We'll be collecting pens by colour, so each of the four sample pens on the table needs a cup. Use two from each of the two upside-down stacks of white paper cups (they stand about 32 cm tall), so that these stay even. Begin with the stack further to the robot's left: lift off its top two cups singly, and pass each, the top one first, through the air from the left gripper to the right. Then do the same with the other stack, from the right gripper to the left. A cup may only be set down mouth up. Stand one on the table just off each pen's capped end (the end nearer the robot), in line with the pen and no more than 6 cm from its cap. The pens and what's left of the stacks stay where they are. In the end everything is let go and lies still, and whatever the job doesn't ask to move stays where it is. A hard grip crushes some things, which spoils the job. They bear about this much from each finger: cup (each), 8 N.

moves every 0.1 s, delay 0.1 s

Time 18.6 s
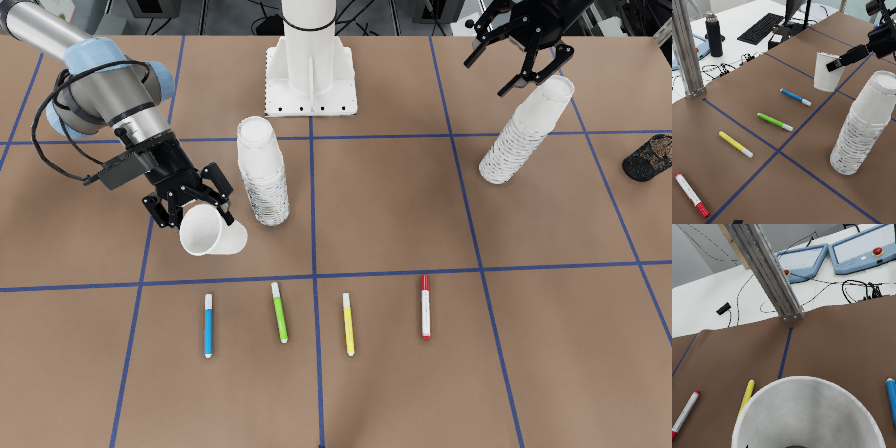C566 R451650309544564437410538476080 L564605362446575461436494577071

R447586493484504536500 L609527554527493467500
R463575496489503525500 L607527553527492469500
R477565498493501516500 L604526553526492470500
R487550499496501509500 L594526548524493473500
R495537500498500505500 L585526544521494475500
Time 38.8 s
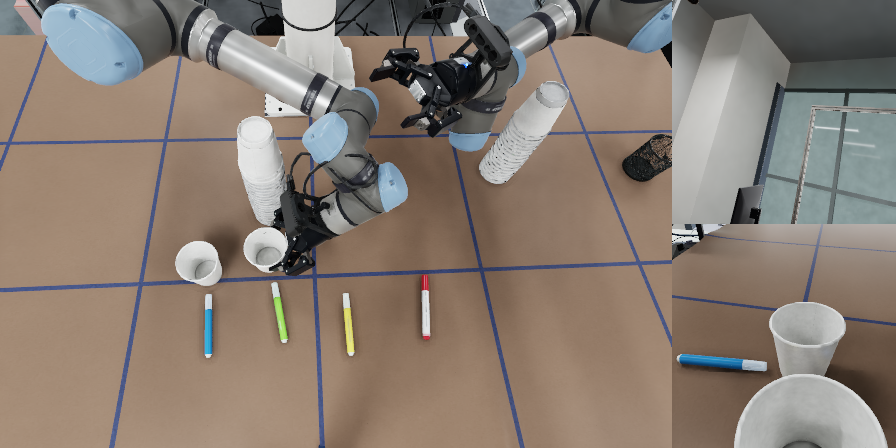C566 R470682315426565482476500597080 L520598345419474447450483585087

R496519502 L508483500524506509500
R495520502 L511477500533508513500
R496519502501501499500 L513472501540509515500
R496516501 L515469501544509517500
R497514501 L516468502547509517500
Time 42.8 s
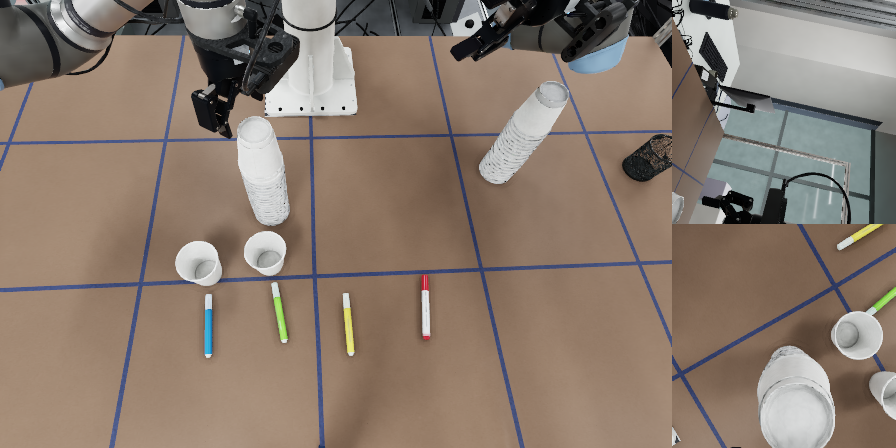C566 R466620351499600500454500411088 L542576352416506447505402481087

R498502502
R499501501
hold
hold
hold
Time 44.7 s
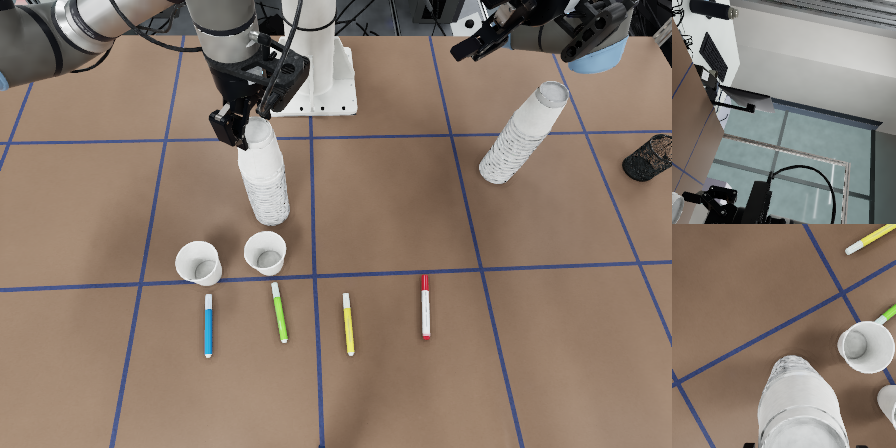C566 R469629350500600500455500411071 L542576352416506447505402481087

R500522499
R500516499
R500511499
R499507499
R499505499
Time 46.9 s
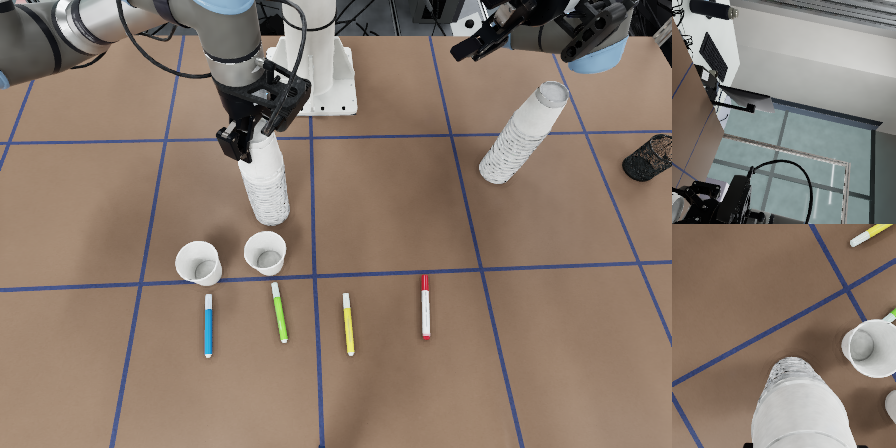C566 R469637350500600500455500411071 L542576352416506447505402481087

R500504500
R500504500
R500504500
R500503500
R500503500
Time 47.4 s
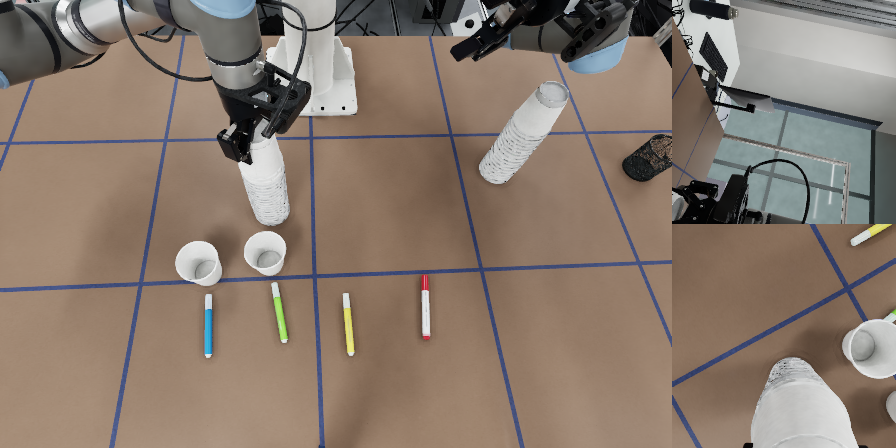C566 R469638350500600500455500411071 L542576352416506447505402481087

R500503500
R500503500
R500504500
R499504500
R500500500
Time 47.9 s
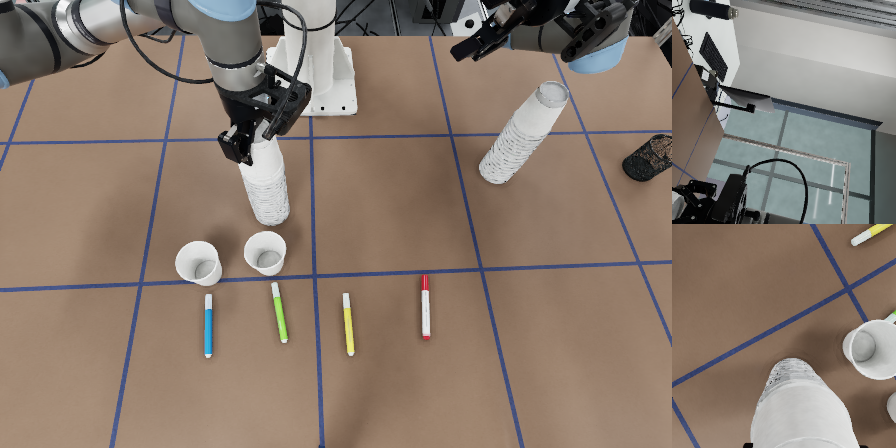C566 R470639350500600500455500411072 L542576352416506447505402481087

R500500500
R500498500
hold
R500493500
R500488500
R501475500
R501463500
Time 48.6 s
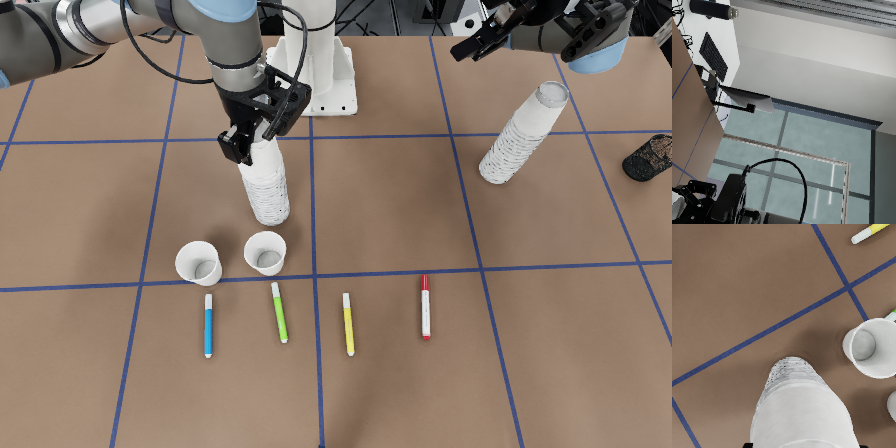C566 R469639350499600501455500411072 L542576352416506447505402481087

R501447500
R501436500
R501431500
R501430500
R501446501
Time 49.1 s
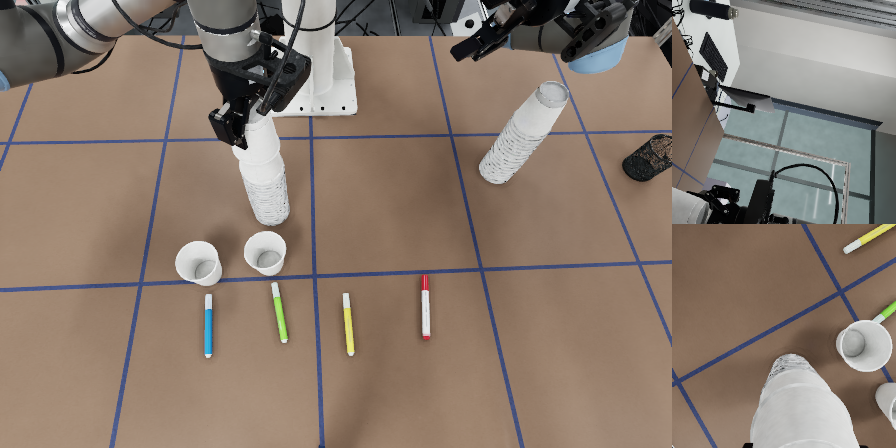C566 R469622350499600501455500411072 L542576352416506447505402481087

R501462501
R501477501
R500487501
R500492500
R500495500
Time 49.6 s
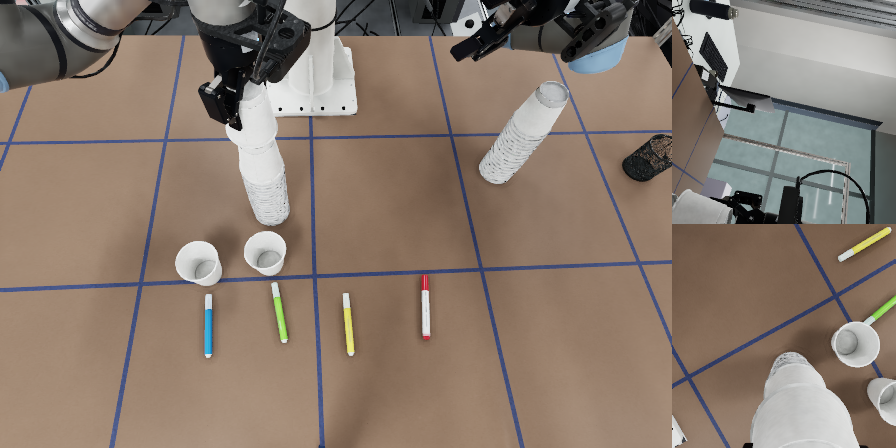C566 R469614350499600501455500411072 L542576352416506447505402481087

R500498500
hold
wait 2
R500502500
R500502500
R500502500
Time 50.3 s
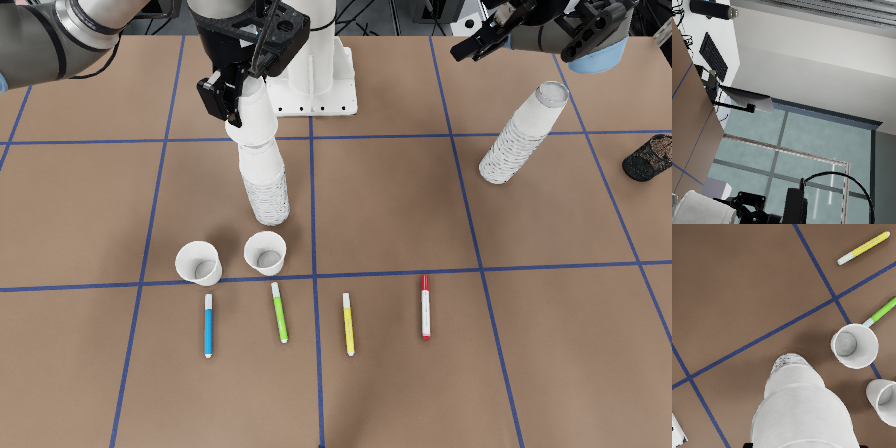C566 R470612350500600500455500411072 L542576352416506447505402481087

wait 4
R501501497499500497500 L494503499
R502501495497501493500 L488506498
R506498490494501484500 L472516496
R508494486491501476500 L458525493
R511489482488500469500 L441535490
R513485479487499464500 L428542489
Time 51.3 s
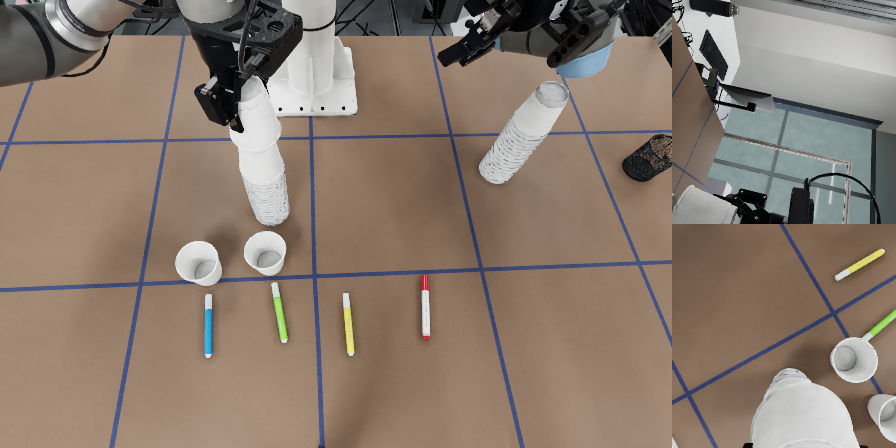C566 R471613348511599496454502411072 L536579351416506447505402481087

R514483479486499462500 L421546488
R513481479486498461500 L417547488
R512481480486498461500 L422543488
R511481481486498461500 L427539488
R509483482487497462500 L439529487
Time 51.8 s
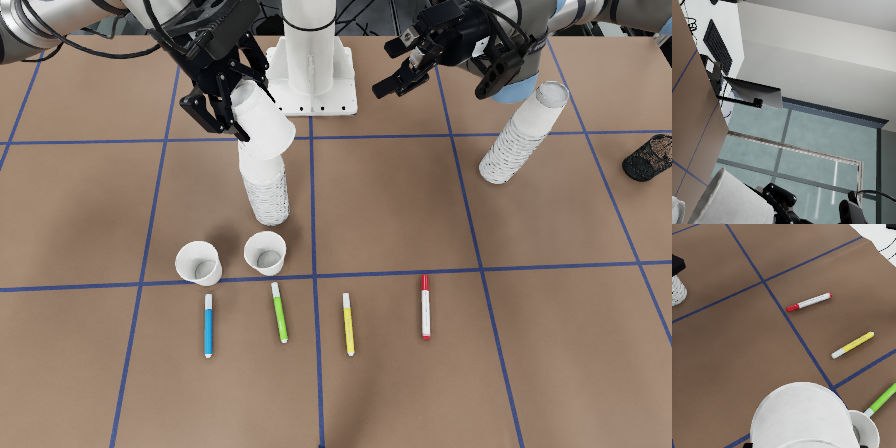C566 R476609341551584482457507410072 L512593347416506447505402481087

R508484482488497462500 L448521485
R508485484489496461500 L462513486
R508485485490496461500 L472508488
R509485487490495460500 L483505492
R510485488491494460500 L490503495
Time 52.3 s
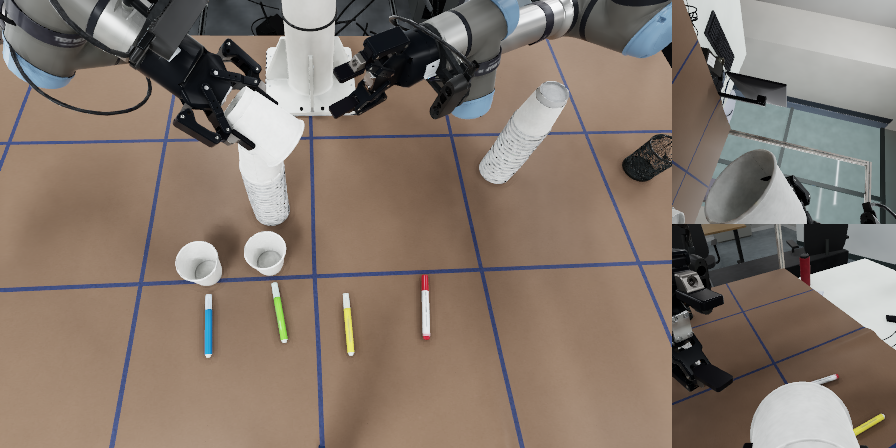C566 R479605335578558477464512408072 L499597343416506447505402481087

R510486491492494462500 L495502497
R510487492493494465500 L497501499
R511488493494495469500 L498501499
R512489494495496473500
R513492495496497481500
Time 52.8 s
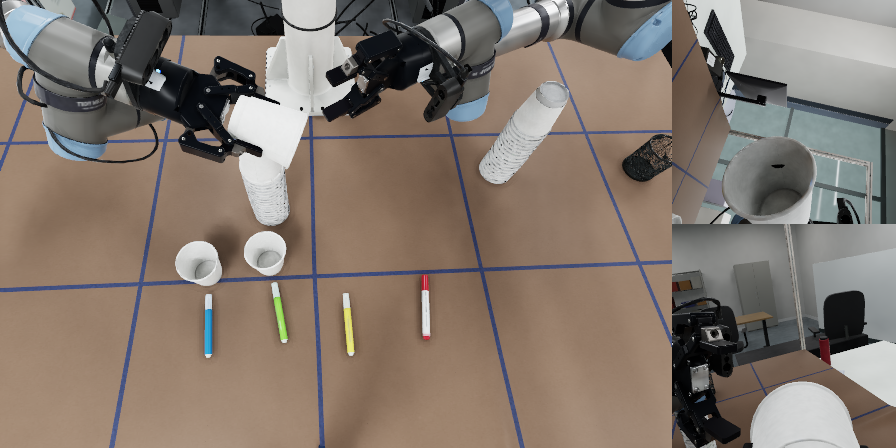C566 R483601332596520479475517405072 L497598342416506447505402481087

R514494496498498487500
R511496497499499493500
R508497498499499496500
R505498499
R503498500
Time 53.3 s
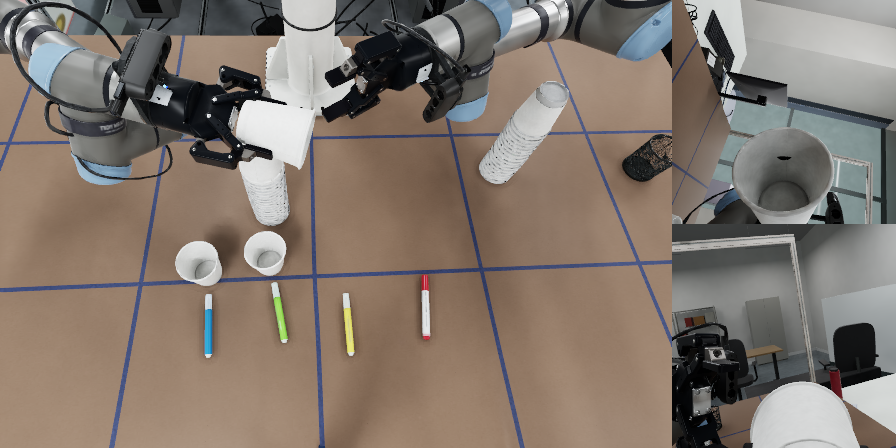C566 R486601331597510480478518404072 L497598342416506447505402481087

R502498500
R501498500
R501498500
hold
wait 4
L497502496
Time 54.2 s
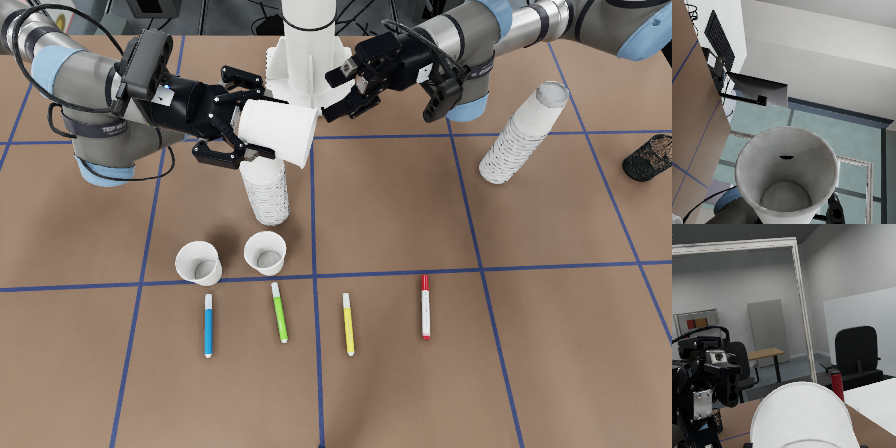C566 R487600331598509480479517404072 L497598342416506447505402481087

L493505492
L486506486
L480507481
L477506480
L475504481
L478503484500500500493
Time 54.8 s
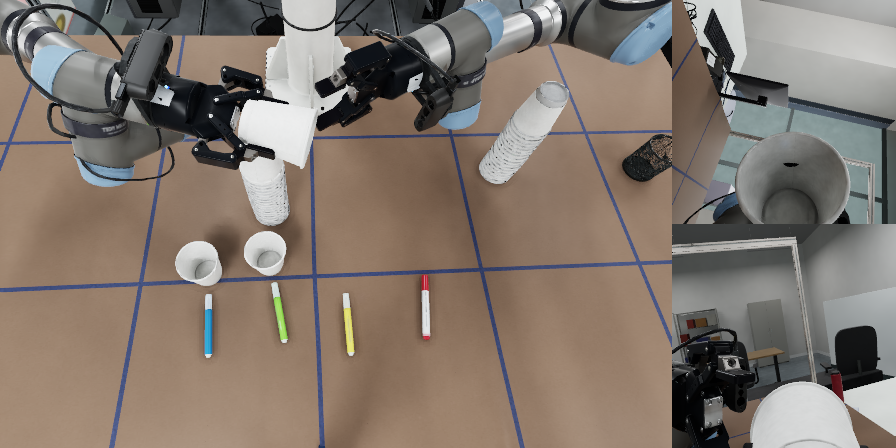C566 R487600331598509480479517404072 L493600339416506447505402481087

L482502487500500500493
L486502488500500500493
L490502488
L492502488500500500495
L494502487
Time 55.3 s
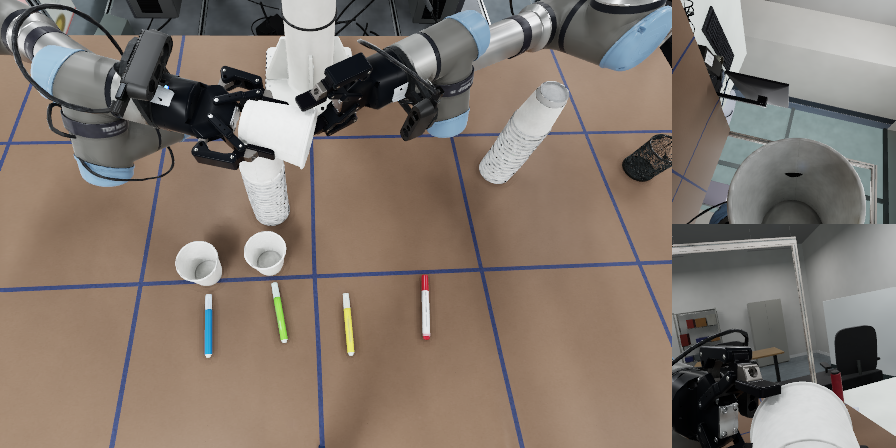C566 R486600331598509480479517404072 L488601335416506447505402481080

L495501488
L496501489
L497501491
L498500494
L499500495
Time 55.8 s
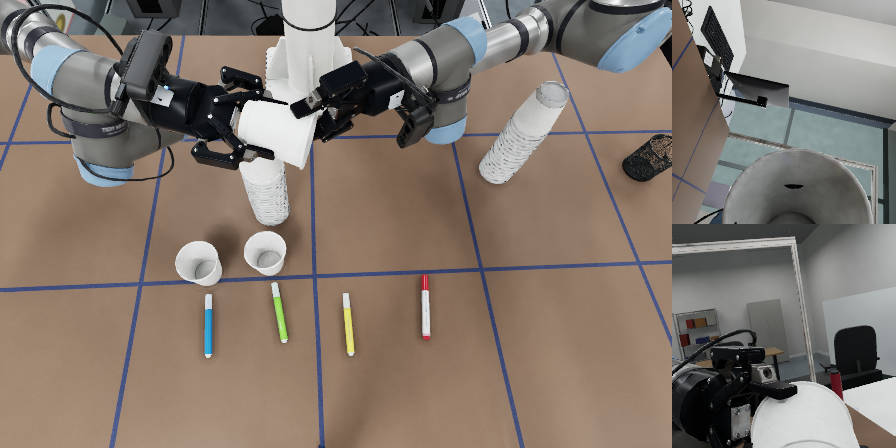C566 R486600331598509480479517404072 L487601332415506447505402481080

L499500497
L500500498
hold
hold
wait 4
R500500501500500500516
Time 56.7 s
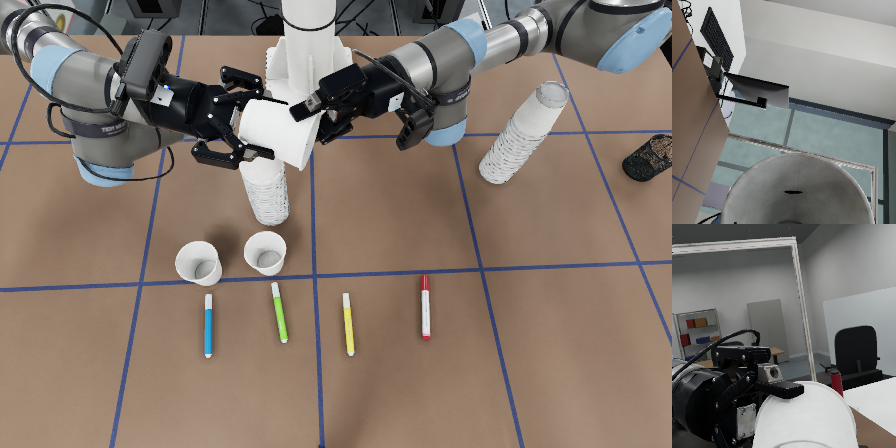C566 R486600331598509480479517404072 L487601331416506447505402481080

R500500500500500500516
R500500500500500500516
R500500500500500500516
R500500500500500500506
hold
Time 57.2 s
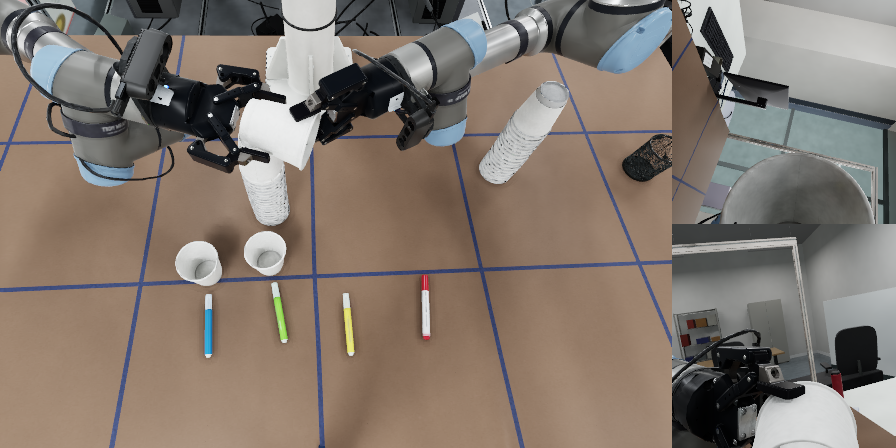C566 R486600331598509480479517404087 L487601331416506447505402481080

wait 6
R493500501 L508501498
R485499503 L516501496
R469499508500500503500 L535511493499498495500
R453499511500500506500 L552520490498497490500
R458506514501501518500 L565540488495493476500
R467513516502501529500 L573558486493490464500
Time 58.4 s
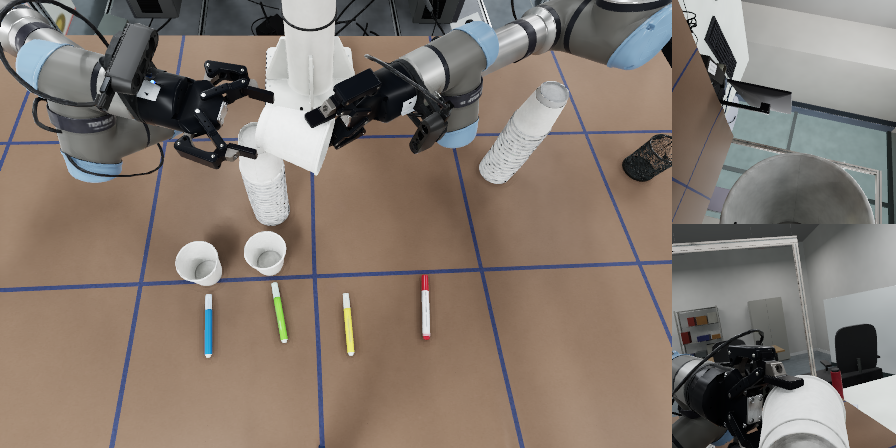C566 R481600333597511480479517404087 L494604330417509446501402482080

R479519516502501537500 L577571486492488455500
R486523516503501541500 L578579487492487449500
R489524516504500542484 L579582487493487445500
R490524517505500542484 L579583489493488444500
R490523517505499541484 L579583490494489443500
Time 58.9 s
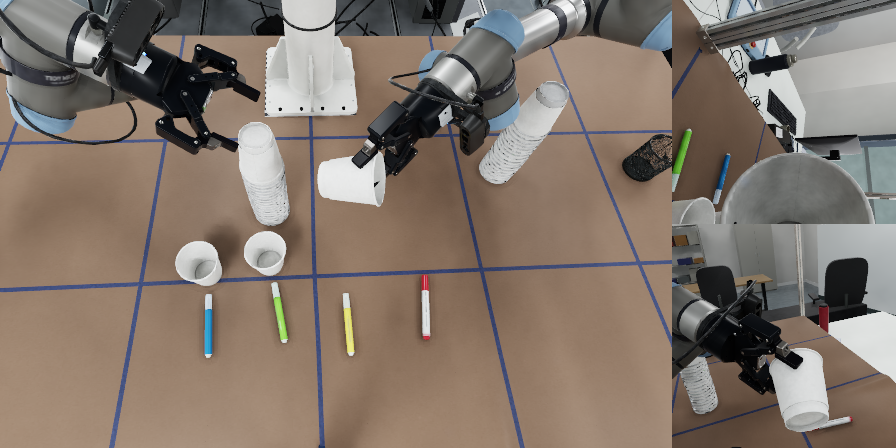C566 R474606338585549480473509404087 L518627325439542433454412486080

R490522518506499540490 L579582491494489442500
R490521518506498539495 L578581492495490442500
R490521518507497539500 L578581493496491441500
R489521519508496539500 L576578494497492442500
R488520519509495539500 L575575494498493443500
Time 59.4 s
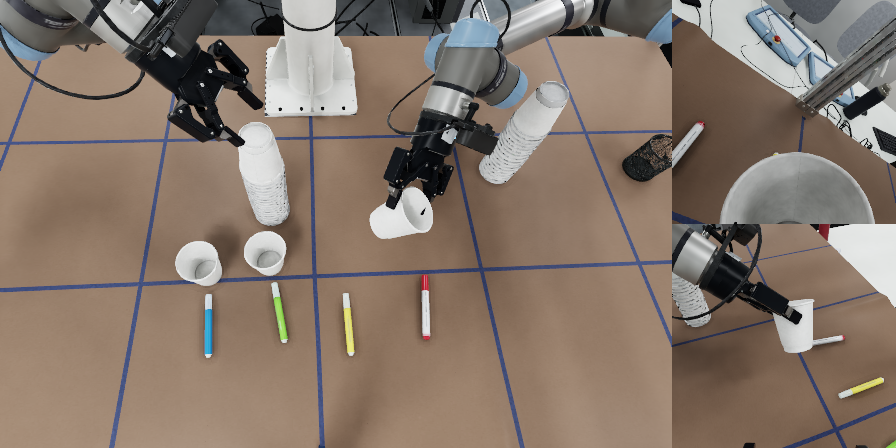C566 R472612342561578484472503404071 L539650322476563426417447483080

R487520519510495539500 L567572495499494449500
R487519520510495539500 L558569496499495456500
R486517519510495538500 L541563497500497469500
R487516519509495536500 L526558498500499480500
R488519515507495531500 L514545499500500489500
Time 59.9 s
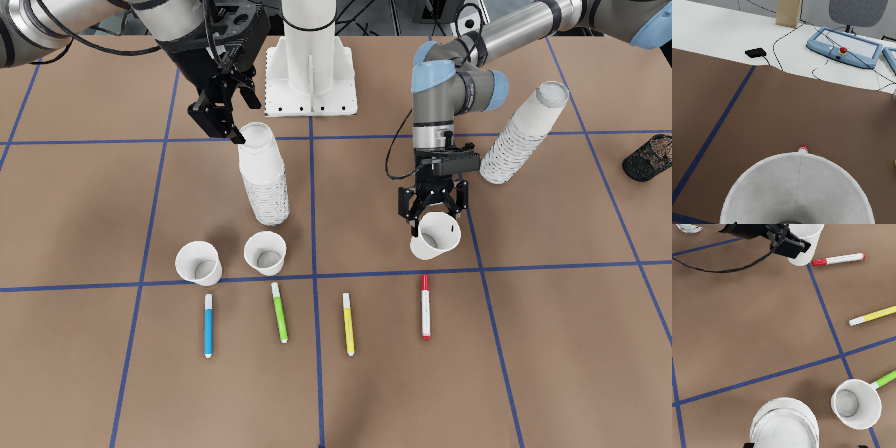C566 R469618347525597494476500403071 L559671321513565425403493477080

R490521512506496525500 L506535500500500494500
R493520508504497517500 L502522500
R495519505502498511500 L500514500
R497514502501499506500 L499507500
R498509501501500503500 L499504500
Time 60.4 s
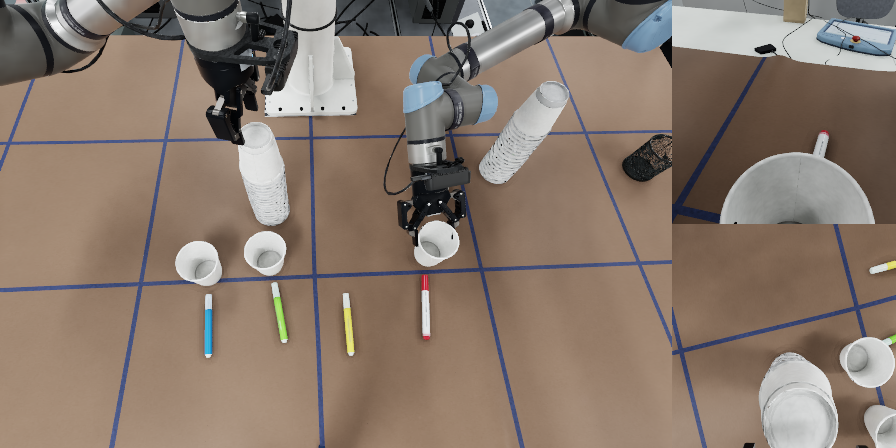C566 R466624351502600500480500402071 L561681321518564426403500477080

R499506500 L499502500
R499503500
R500502499
R500502499
hold
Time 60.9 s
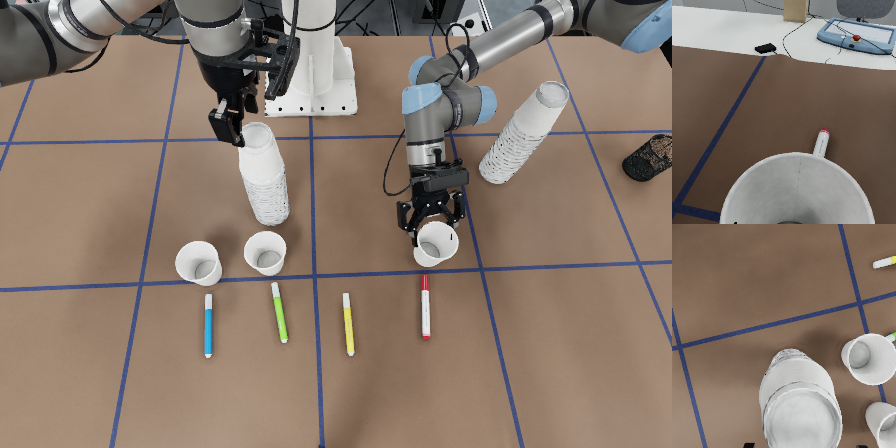C566 R466626351500600500480500402071 L561682321518564426403500477080

hold
hold
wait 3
R502501500 L501505502
R505502499 L501510504
R508507498 L501516505
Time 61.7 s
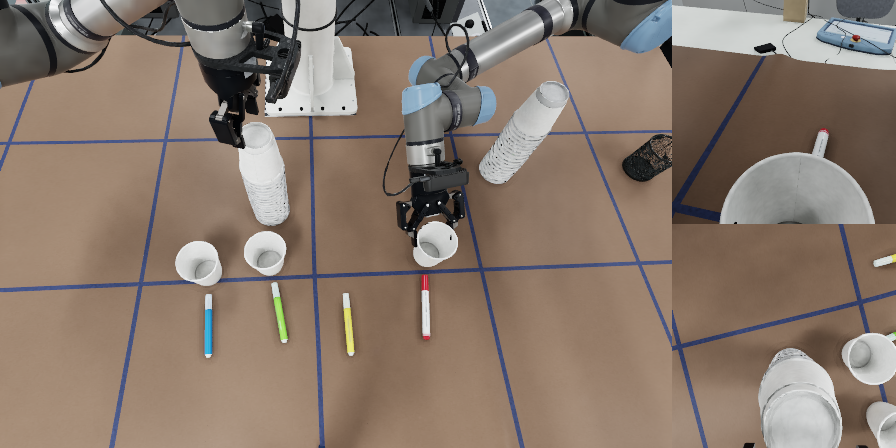C566 R466626351500600501479501402071 L561682321518564426403500477080

R511513497 L502520505500500498500
R510520498 L502520504
R508526499 L502518503
R505530500 L500515502
R502533500 L500513501
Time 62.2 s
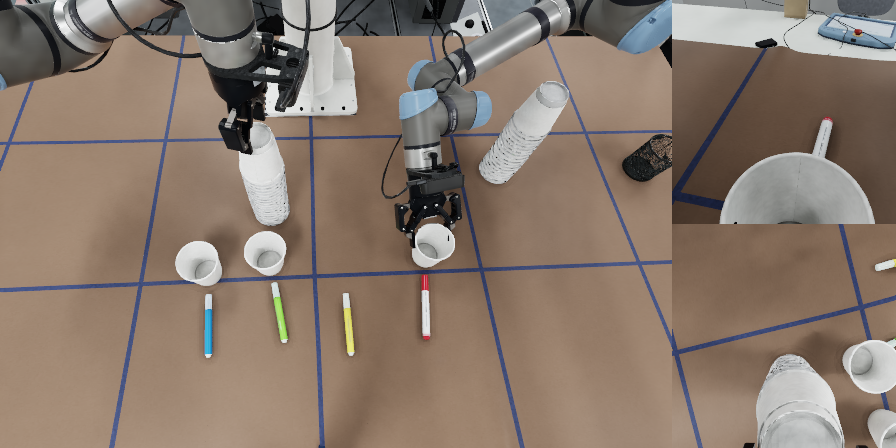C566 R469630350500600500479500402071 L561687322519564426403502477080

R500530500 L500510500500500500508
R499527500 L500506500500500500508
R499521500 L499502504500500500508
R499516501 L498499509500500500508
R499510501 L496490518500500500505
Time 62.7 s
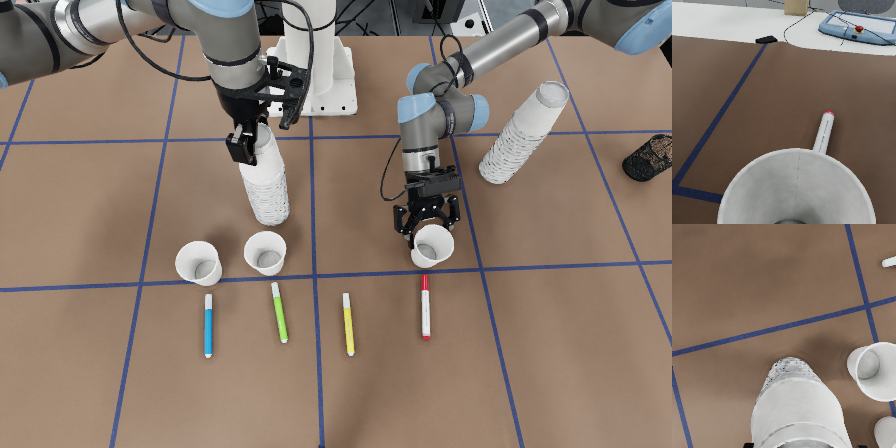C566 R469638350500600500479500402071 L561690323519564426403502477085

R499507501 L494481527
R499504501 L494473529
R499503501 L494467528
R499502500 L496470522
R499502500 L497474516
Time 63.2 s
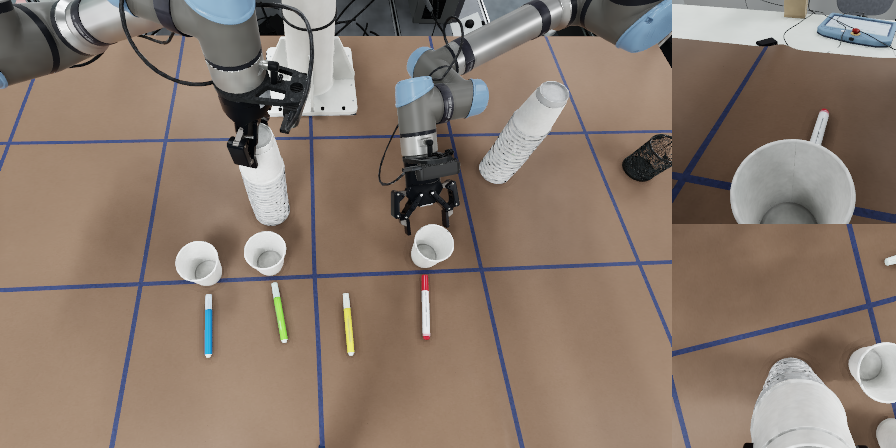C566 R469640350500600500479500402071 L559684329519564426403502477087

L498483510
L499489505
L500494503
L500497501
hold
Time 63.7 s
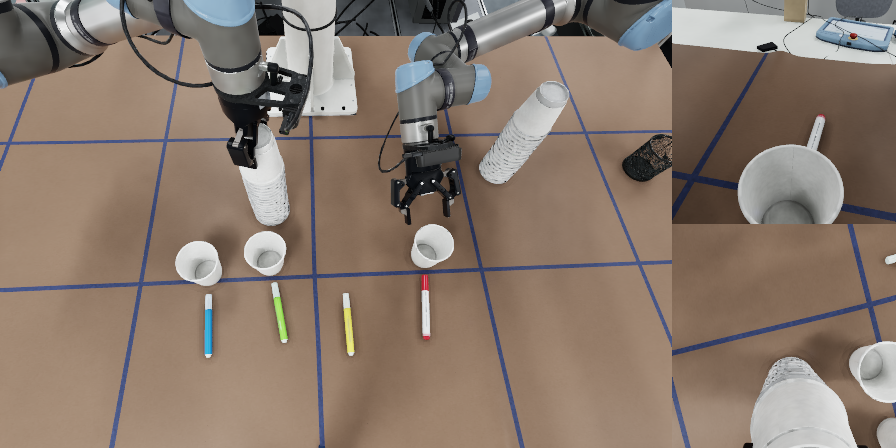C566 R469640350500600500479500402071 L559679332519564426403502477087

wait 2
R500500500
R500501500
R500502500
R500503500
R500504500
R500504500
R500504500
R500504500
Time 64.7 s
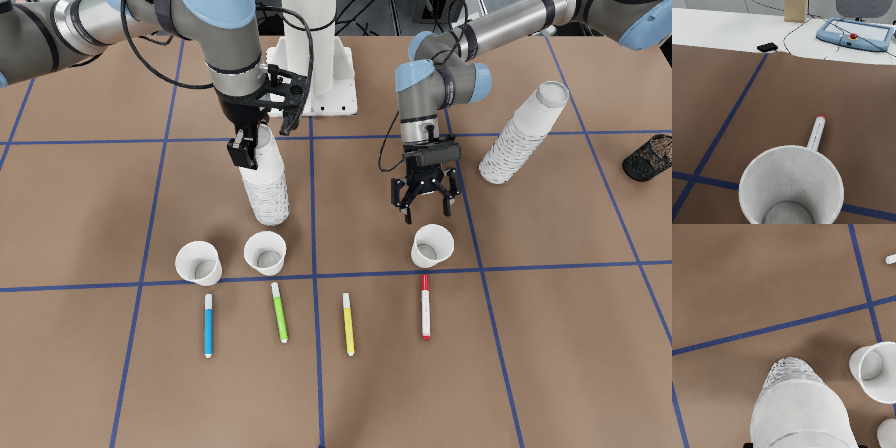C566 R469641350500600500479500402071 L559679332519564426403502477087

R500504501
R500504501
R500504501
R500504500
R500505500
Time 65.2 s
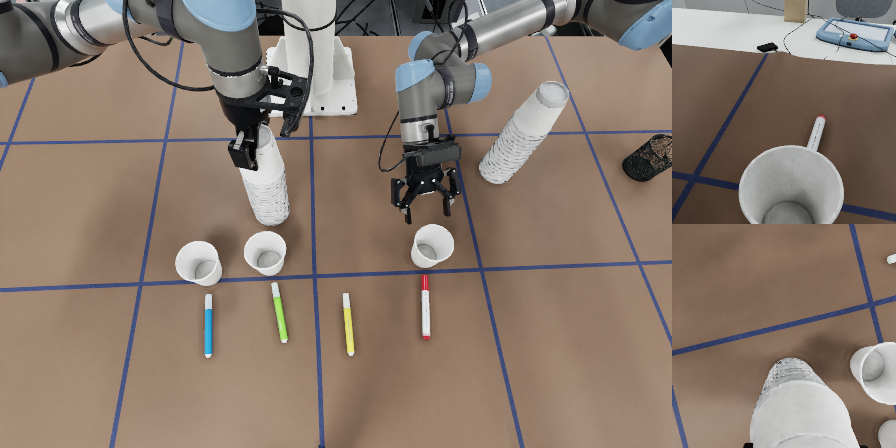C566 R469642350500600500479500402072 L559679332519564426403502477087

R500505500
R500500500
R500500500
R500498500
hold
R500493500
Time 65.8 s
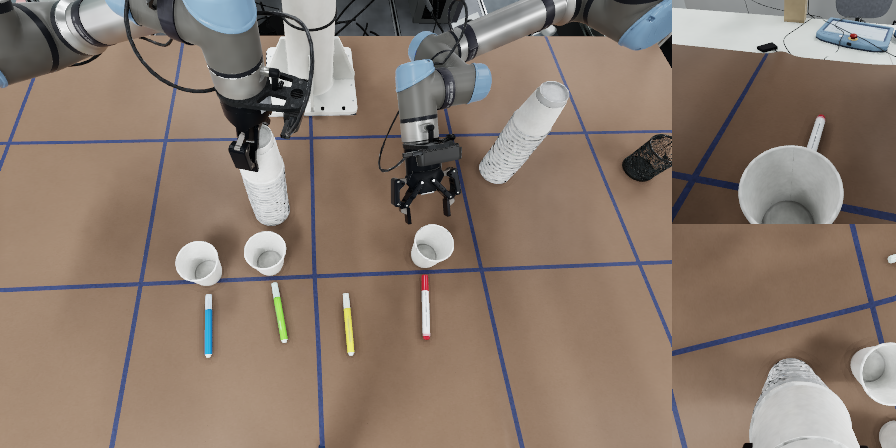C566 R469642350500600501479500402072 L559678332519564426403502477087

R501488500
R501476500
R501464500
R501448500
R501436501
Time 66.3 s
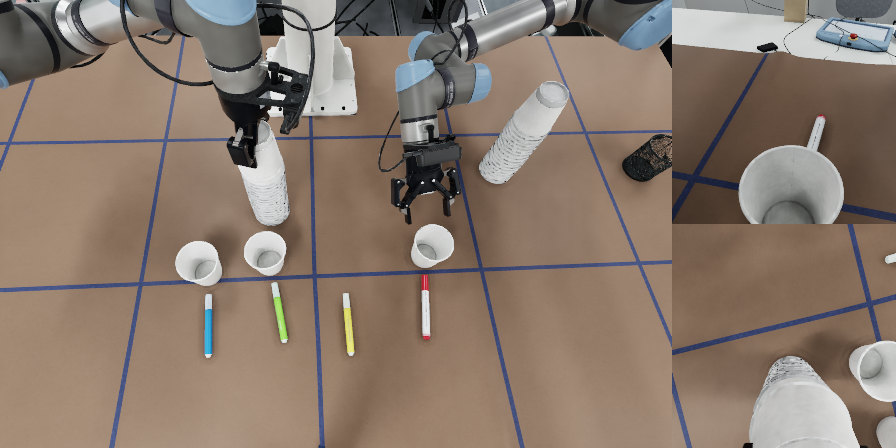C566 R469638350499600501479501402072 L559679332519564426403502477087

R501431501
R501430501
R501447501
R501463501
R500478501
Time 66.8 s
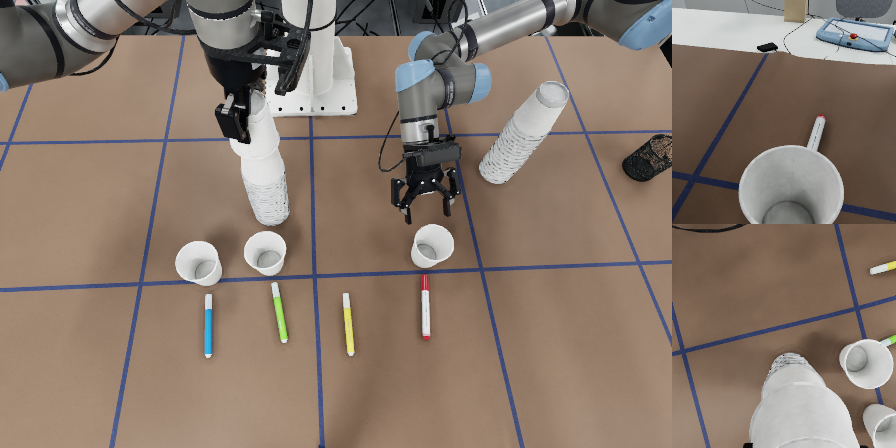C566 R469620350499600501479501402072 L559679332519564426403502477087

R500488501
R500493500
R501495500
R501496500
R501498500
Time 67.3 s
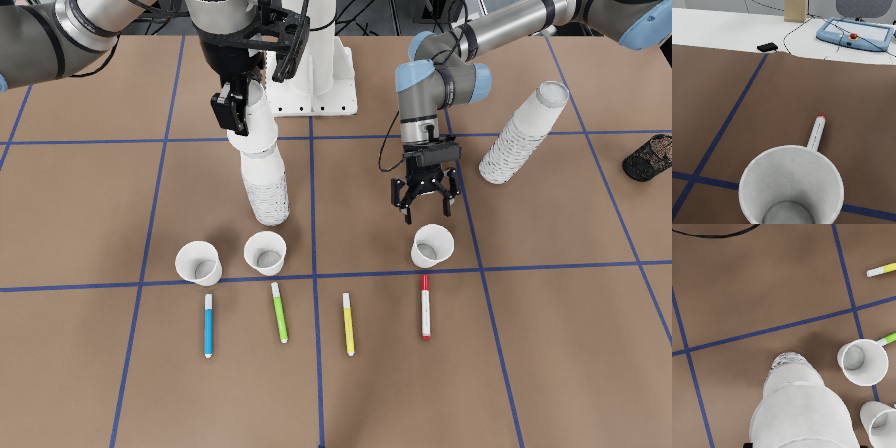C566 R469617350500600501479501402072 L559679332519564426403502477087

hold
hold
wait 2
R502501498499500496500 L496494501500501504500
R503501496497501493500 L491488502500501507500
R506499491494501485500 L477471505500503518500
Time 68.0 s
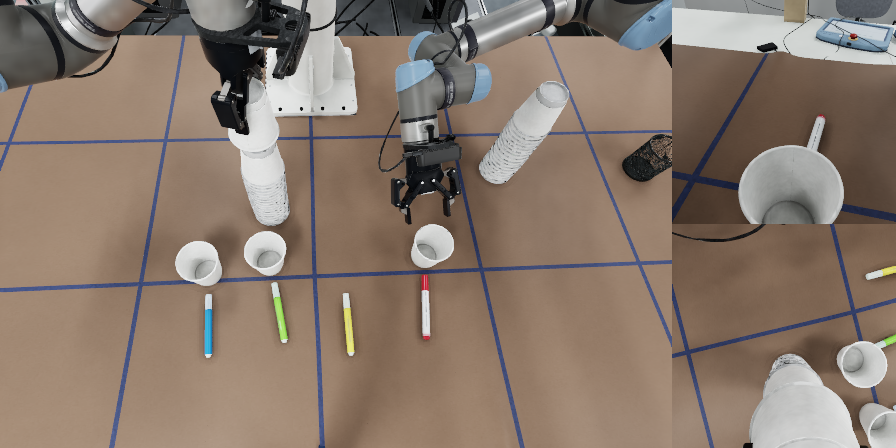C566 R470616350501600500480500402072 L558678333518564425403501477087

R508497486492502478500 L466455507500505526500
R511492483489502470500 L453437510500508537500
R512488481488502465500 L444423512500510544500
R513485480487501463500 L438413514500512549500
R512484481487501462500 L435407516500513552500
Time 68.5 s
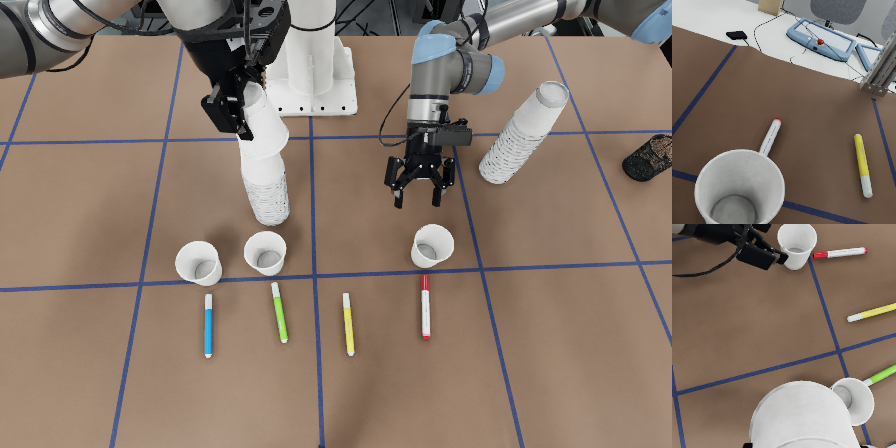C566 R474614345529595490477496403072 L546663335491566425407468484087

R511484481488501462500 L434403517501514553500
R510485482488501462500 L434401519501515554500
R508487482489500462500 L434399520501516554500
R506489482490500463500 L434398520501516554500
R505490483491499462500 L436399520501517552500
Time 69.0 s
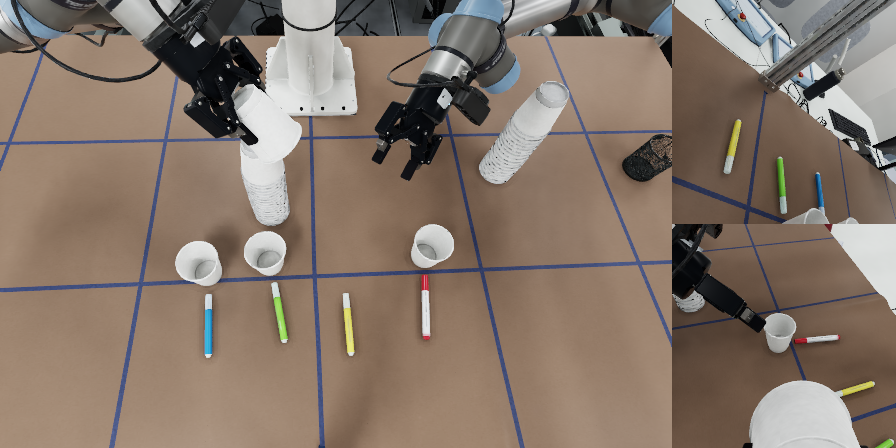C566 R478609339564574479475494403072 L525634340447548430437423496087

R505491484492499462500 L438402519501517550500
R505491485492498461500 L443411516502516545500
R506492487492497460500 L447419513502515541500
R507492489492496459500 L453439505501511531500
R507492490493495459500 L457456498501509522500
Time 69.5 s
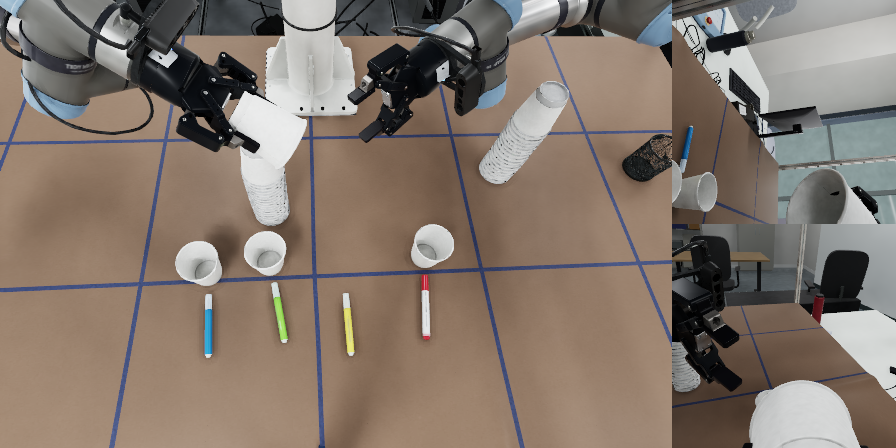C566 R481605334588540475475496403072 L507607345421516441480402501087

R507492492494495461500 L466473494500505514500
R508492494494495463500 L474485491500503508500
R509494495495496468500 L483492493500502504500
R510495495496496472500 L490496495
R511497496498498481500 L495498497
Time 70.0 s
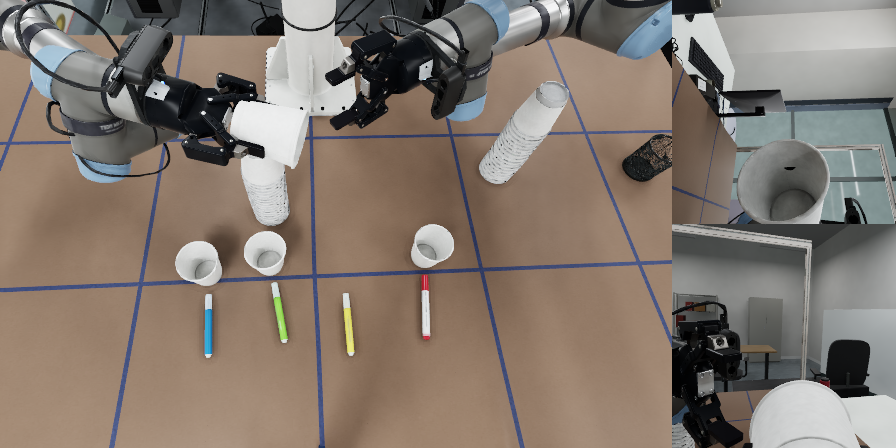C566 R483602332597505478478498402072 L499601343417506445491400502087

R512499496499498487500 L498499498
R509500497500499493500 L499499499
R507501498500500497500
R504502498
R502503499
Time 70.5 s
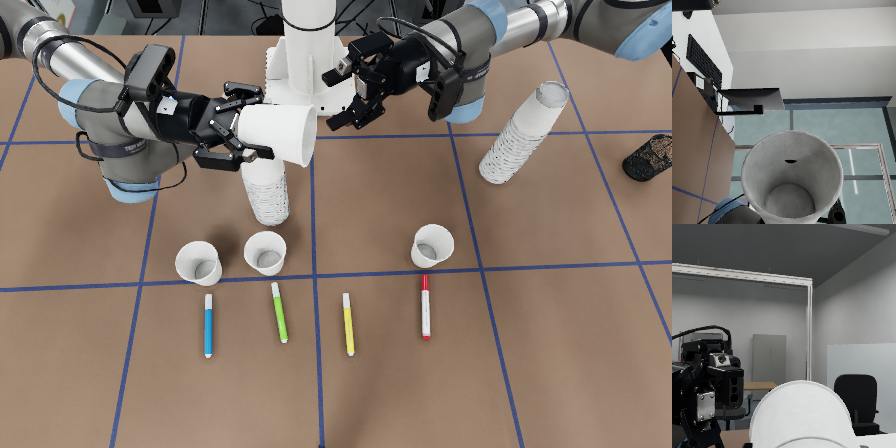C566 R486601331598491480480500402072 L498601342416506445492400502087

R501503499
R501503499
R501503499
R500502499
hold
hold
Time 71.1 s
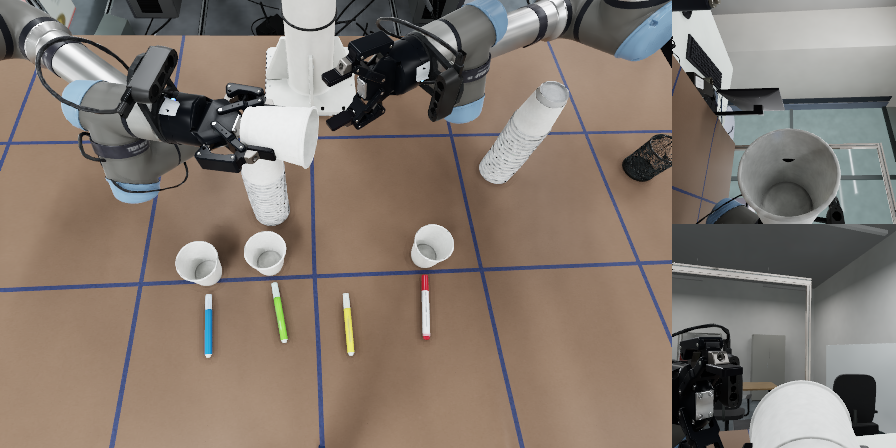C566 R487602331598491480480500402072 L498601342416506445492400502087

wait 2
L496501496
L492503492
L485504486
L478505482
L475505481
L474504481
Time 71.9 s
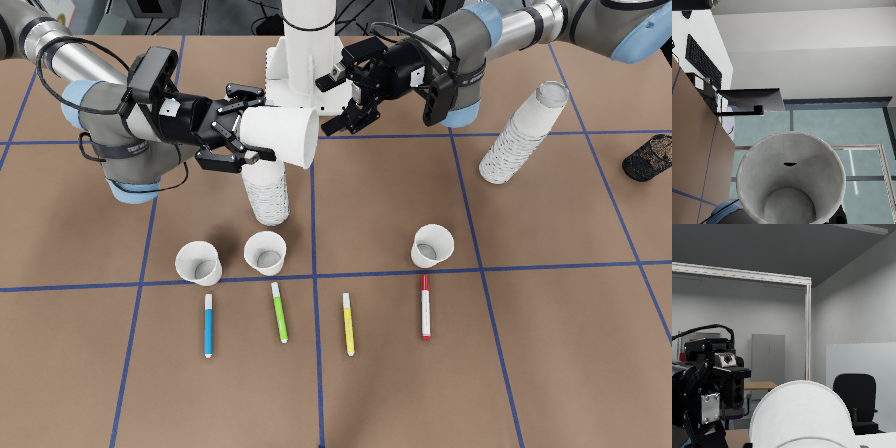C566 R487602331598491480480500402072 L494602339417506445492400502087

L478503484500500500492
L481502487500500500492
L486501488500500500492
L490500488
L492500488
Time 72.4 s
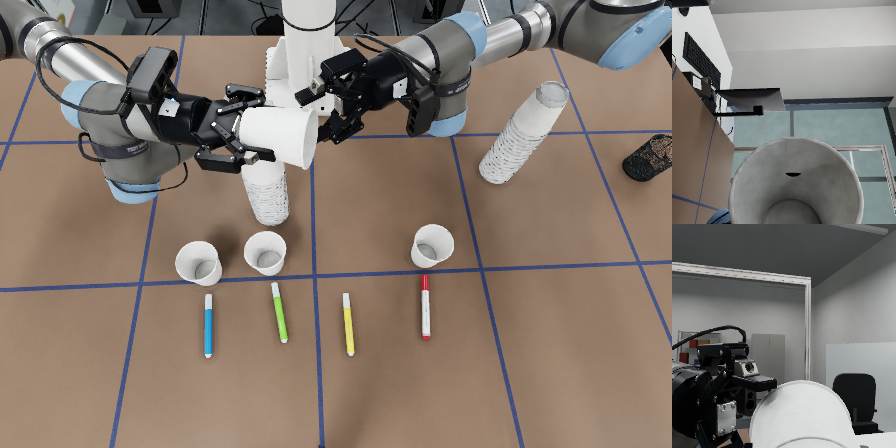C566 R486602331598492480480500402072 L489603335417506445492400502082

L494500488
L495500489
L495500489
L496500492
L498500494
